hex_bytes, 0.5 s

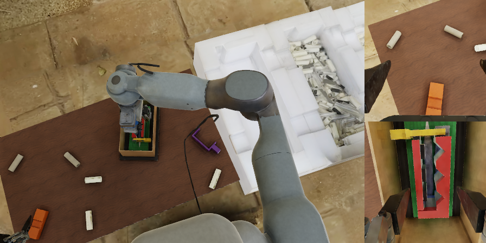R -158 1190 383, 0 100 0, -100 0 2, 58. L -504 1085 54, 6 60 80, 100 1 -8, 101. Camera 1447, 0 95 30, 100 0 0

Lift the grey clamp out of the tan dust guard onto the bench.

7F98078818008008006F1800800800800800800000
